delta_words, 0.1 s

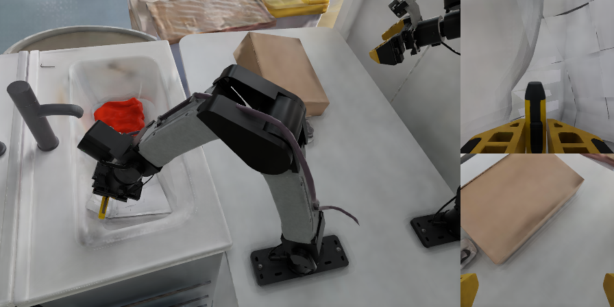R 422 456 702, -62 66 42, 57 2 82, 94. L -218 671 368, -48 87 13, 88 48 0, 13. Camera 670, 7 80 59, 100 -9 0

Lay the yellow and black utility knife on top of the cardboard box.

R right 0 tipaway 0 open 1 L right 11 up 6 near 4 tipright 1 close 8
